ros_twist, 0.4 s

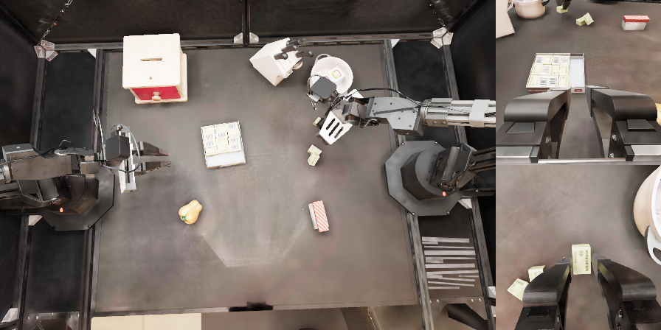R 157 -198 51, 23 31 -92, 75 -66 -3, 19. L 55 206 123, 10 -90 -43, -99 -11 1, 13. Camera -146 15 917, 22 -1 -98, -4 -100 0

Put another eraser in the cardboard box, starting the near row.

right_twist: {linear: {x: -0.045, y: 0.130, z: 0.011}, angular: {x: -0.05, y: 0.08, z: 0.37}}
right_gripper: {position: 0.005}
left_twist: {linear: {x: 0.000, y: 0.000, z: 0.000}, angular: {x: 0.00, y: 0.00, z: 0.00}}
left_gripper: {position: 0.014}
